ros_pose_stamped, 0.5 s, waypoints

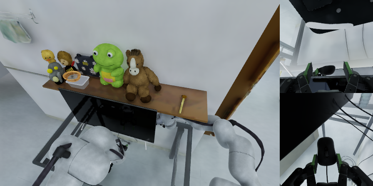R 577 45 33, -17 91 -38, 98 18 -1, 50. L 448 186 36, 51 -39 -77, 61 80 0, 78. Camera -76 39 1141, 70 -2 -71, -6 -100 -3
right_pose: {position: {x: 0.5771, y: 0.0451, z: 0.0332}, orientation: {x: -0.536, y: -0.635, z: -0.354, w: 0.430}}
right_gripper: {position: 0.0503}
left_pose: {position: {x: 0.4475, y: 0.1863, z: 0.0364}, orientation: {x: 0.300, y: 0.890, z: -0.110, w: 0.324}}
left_gripper: {position: 0.0782}

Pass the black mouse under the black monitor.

right_pose: {position: {x: 0.5278, y: 0.0983, z: 0.0189}, orientation: {x: -0.411, y: -0.701, z: -0.295, w: 0.503}}
right_gripper: {position: 0.0106}
left_pose: {position: {x: 0.4477, y: 0.1862, z: 0.0365}, orientation: {x: 0.300, y: 0.891, z: -0.109, w: 0.324}}
